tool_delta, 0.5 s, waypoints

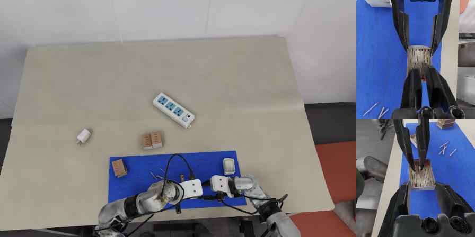R 85 969 192, -88 47 -6, -6 1 100, 32. L 53 954 183, 54 83 13, 14 6 -99, 6. Camera 1020, 1 90 44, 100 -1 0

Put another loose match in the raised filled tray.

R501500499500500500499 L471468469492492511531
